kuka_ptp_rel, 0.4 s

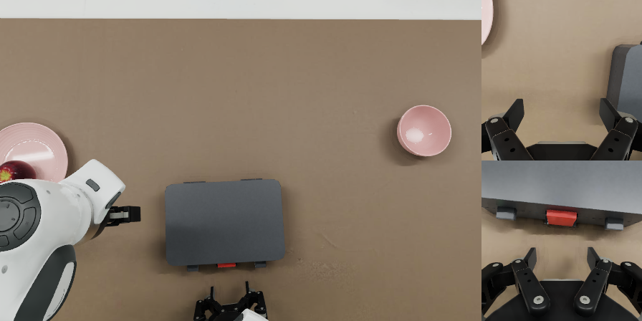R joints -26 -35 91 -145 27 153 39, 293 12 38, 44 2 -90, 13 -99 5, 72. L joints 1 -14 -24 -133 -4 120 -21, 447 251 144, 1 4 -100, 7 -100 -4, 88. Camera 439 7 869, 16 -2 -99, -1 -100 2

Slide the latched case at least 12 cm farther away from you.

R: PTP_REL {A1 -5.84, A2 0.26, A3 4.37, A4 1.45, A5 0.27, A6 1.52, A7 -0.48}
R: GRIP(72.0)
L: PTP_REL {A1 0.09, A2 -0.13, A3 -0.18, A4 -0.21, A5 -0.26, A6 0.41, A7 -0.14}
L: GRIP(87.2)
